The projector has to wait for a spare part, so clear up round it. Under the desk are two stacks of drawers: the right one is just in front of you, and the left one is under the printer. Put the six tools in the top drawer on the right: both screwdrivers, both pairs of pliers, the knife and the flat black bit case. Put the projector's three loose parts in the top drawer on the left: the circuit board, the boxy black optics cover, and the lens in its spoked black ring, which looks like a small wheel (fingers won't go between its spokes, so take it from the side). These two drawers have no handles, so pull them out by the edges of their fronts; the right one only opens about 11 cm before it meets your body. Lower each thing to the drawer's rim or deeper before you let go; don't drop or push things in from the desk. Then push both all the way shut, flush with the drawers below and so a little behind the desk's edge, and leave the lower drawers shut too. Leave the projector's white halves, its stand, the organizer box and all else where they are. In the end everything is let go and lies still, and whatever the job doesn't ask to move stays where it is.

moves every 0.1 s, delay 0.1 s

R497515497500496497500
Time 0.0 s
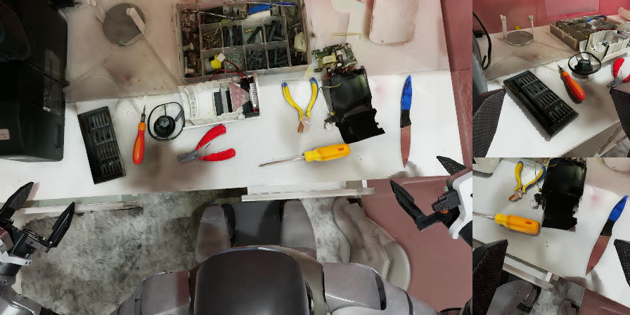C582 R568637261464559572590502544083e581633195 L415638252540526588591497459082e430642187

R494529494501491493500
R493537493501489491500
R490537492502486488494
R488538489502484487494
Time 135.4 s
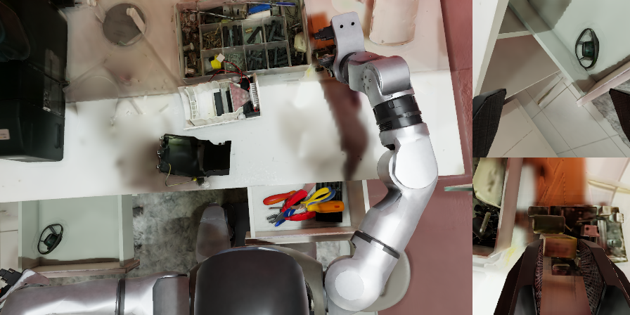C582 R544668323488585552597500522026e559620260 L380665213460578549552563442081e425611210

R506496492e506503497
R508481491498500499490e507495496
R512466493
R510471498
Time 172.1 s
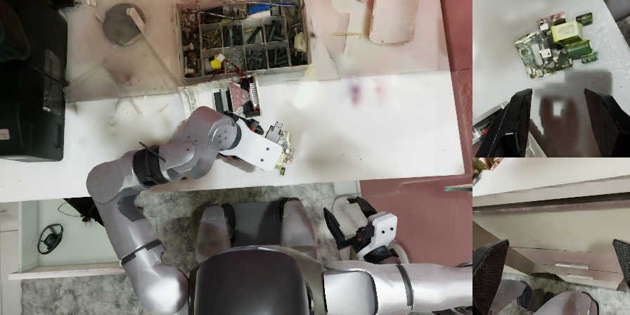C582 R549679246461545580591534525081e585625217 L507659274541591499458518411040e449626256

L514493492493491502500
L513491494494491502500
L513490494495492501500
L511490495496494501500
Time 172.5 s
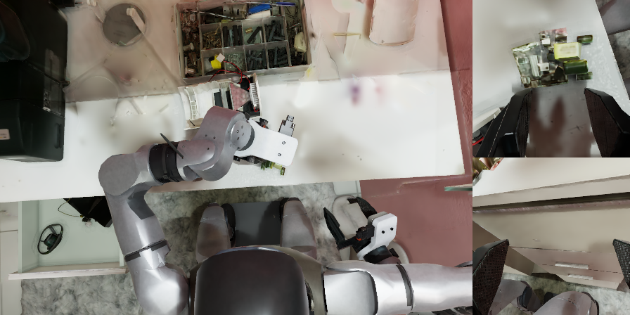C582 R549679246461545580591534525081e585625217 L510659272537593495472506404040e455623259

L511490494496494500500
L511489494495492500500
L512488493495491501500
L510489495497494500500e511487501
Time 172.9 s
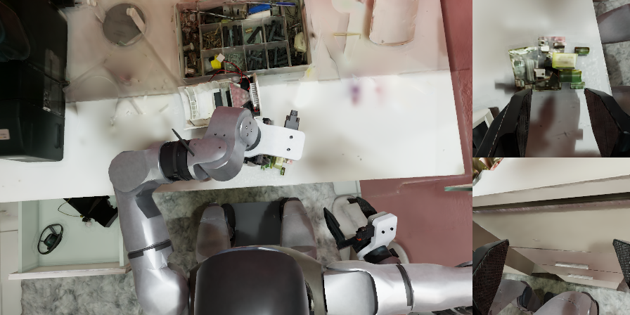C582 R549679246461545580591534525081e585625217 L512658271535593492483499402040e459621260

L507491496
L505493495
L506494496502503499500
L506493497502504499500
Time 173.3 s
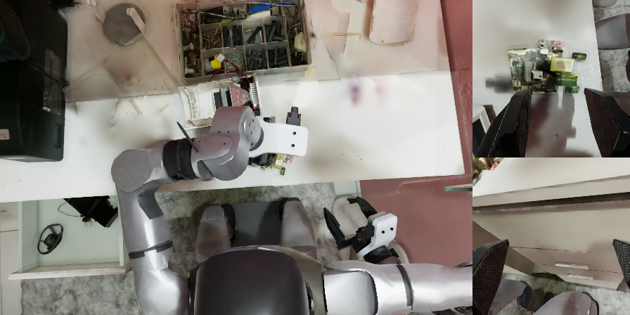C582 R549679246461545580591534525081e585625217 L513657271535593492487496401040e460620260

L506493497502504499500
L504495497501503499500
L502497497
L502497498
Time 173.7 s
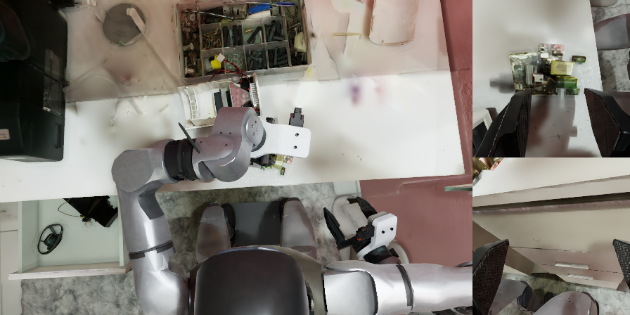C582 R549679246461545580591534525081e585625217 L514656271536593493485498401040e461619260

L501498499
hold
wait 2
L504514498
L508529495
